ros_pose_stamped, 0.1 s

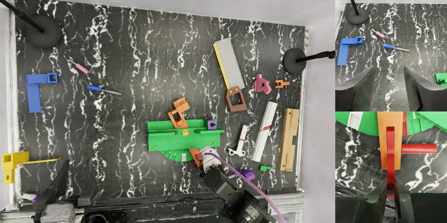R 190 -97 58, 18 11 -98, 48 -88 -1, 9. L 304 303 267, 97 1 -26, 1 -100 0, 42. Camera 458 179 723, -6 -18 -98, 2 -98 18
right_pose: {position: {x: 0.1898, y: -0.0966, z: 0.0581}, orientation: {x: -0.963, y: -0.248, z: -0.103, w: 0.031}}
right_gripper: {position: 0.0090}
left_pose: {position: {x: 0.3037, y: 0.3033, z: 0.2673}, orientation: {x: -0.794, y: -0.005, z: -0.608, w: 0.002}}
left_gripper: {position: 0.0425}

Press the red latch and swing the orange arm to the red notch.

right_pose: {position: {x: 0.1975, y: -0.1009, z: 0.0614}, orientation: {x: -0.960, y: -0.279, z: -0.034, w: 0.016}}
right_gripper: {position: 0.0000}
left_pose: {position: {x: 0.3037, y: 0.3032, z: 0.2672}, orientation: {x: -0.794, y: -0.004, z: -0.608, w: 0.001}}
left_gripper: {position: 0.0436}
